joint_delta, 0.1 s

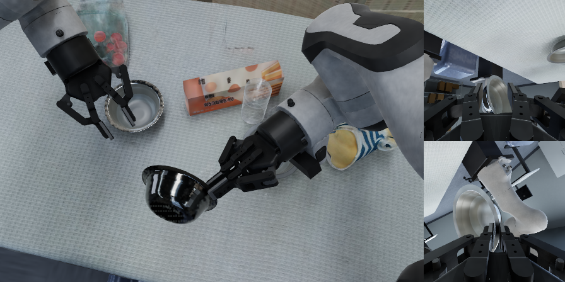R joints 13 30 -2 -112 52 73 16, 358 35 217, -78 61 -15, -58 -62 52, 7. L joints 6 21 11 -113 -32 82 -69, 427 238 197, -52 -65 -55, 79 -62 -2, 36. Camera 206 4 785, 37 10 -92, 26 -96 0

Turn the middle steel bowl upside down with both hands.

R501517497402663561654493 L532395527363477723716499
